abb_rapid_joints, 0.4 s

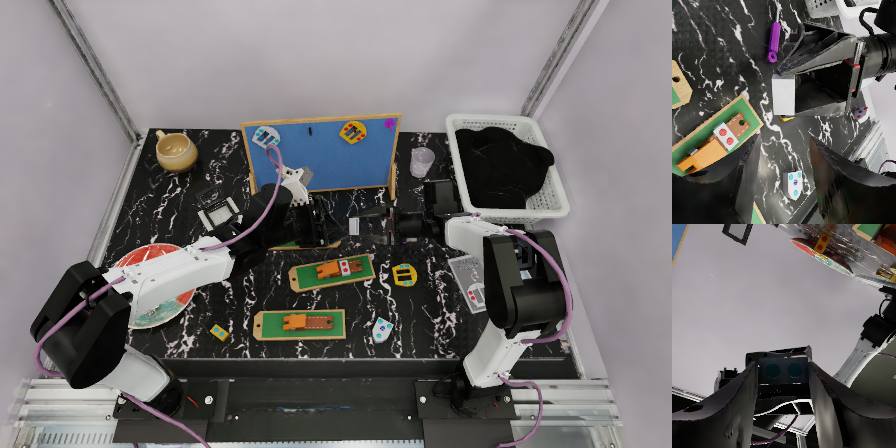R joints 8 103 54 -3 -61 101, 341 -92 148, 18 91 -38, -88 -3 -48, 38. L joints -41 90 57 8 12 -42, 308 -38 179, 54 -73 -43, -37 -65 66, 38. Camera -124 -21 889, 54 -2 -84, 0 -100 2
T_ROB_R: MoveAbsJ [7.7,102.5,54.0,-3.4,-61.0,101.1], vmax, fine, tool0;
T_ROB_R: g_MoveTo 37.5;
T_ROB_L: MoveAbsJ [-40.6,90.1,56.6,7.5,11.8,-41.8], vmax, fine, tool0;
T_ROB_L: g_MoveTo 37.7;

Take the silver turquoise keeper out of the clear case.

T_ROB_R: MoveAbsJ [7.7,102.0,54.3,-3.8,-61.2,100.8], vmax, fine, tool0;
T_ROB_R: g_MoveTo 26.3;
T_ROB_L: MoveAbsJ [-40.6,90.4,56.6,8.5,12.0,-41.8], vmax, fine, tool0;
T_ROB_L: g_MoveTo 38.2;
